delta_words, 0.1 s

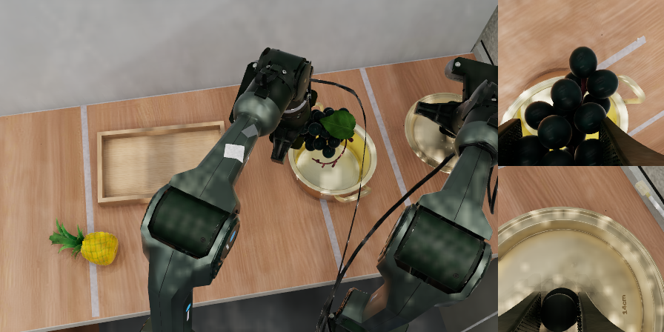R 362 813 482, 14 89 43, 95 0 -31, 23. L 81 817 477, 16 97 18, 31 -22 92, 52. Camera 973, 0 90 44, 100 0 0

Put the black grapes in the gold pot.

R right 0 close 23 L right 42 down 9 near 3 tipnear 4 ccw 5 tipright 3 close 40
